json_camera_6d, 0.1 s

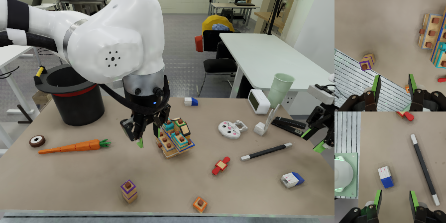R 440 95 563, -38 78 50, 1 -53 85, 49. L -53 77 524, -1 79 62, 77 -39 51, 49. Camera 562, 1 -78 -62
{"right": {"position": [0.440, 0.095, 0.563], "rotation": [-0.924, -0.328, -0.197, 0.010, -0.534, 0.846], "gripper": 0.049}, "left": {"position": [-0.053, 0.077, 0.524], "rotation": [-0.635, -0.484, 0.602, 0.772, -0.386, 0.505], "gripper": 0.049}}

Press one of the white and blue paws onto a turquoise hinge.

{"right": {"position": [0.443, 0.121, 0.569], "rotation": [-0.907, -0.299, -0.296, -0.089, -0.553, 0.829], "gripper": 0.048}, "left": {"position": [-0.074, 0.102, 0.507], "rotation": [-0.661, -0.470, 0.585, 0.750, -0.403, 0.524], "gripper": 0.049}}
